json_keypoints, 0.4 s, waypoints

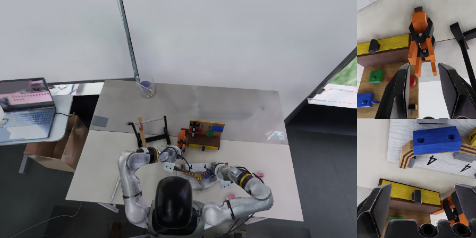R 254 -183 93, 45 20 -87, -39 92 2, 68. L 312 5 150, 48 -16 -86, 33 94 1, 28. Camera -90 -17 1136, 51 2 -86, 4 -100 0
{"right": {"points": [200.1, -208.0, 197.6, 270.6, -223.8, 92.3, 236.5, -143.1, 93.7]}, "left": {"points": [254.1, 24.4, 253.7, 319.6, 28.1, 150.3, 303.7, -17.6, 150.0]}}

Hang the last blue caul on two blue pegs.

{"right": {"points": [174.0, -205.9, 173.5, 246.9, -213.4, 68.8, 204.9, -136.6, 70.7]}, "left": {"points": [254.2, 24.4, 253.8, 319.7, 27.8, 150.4, 303.9, -17.6, 150.1]}}
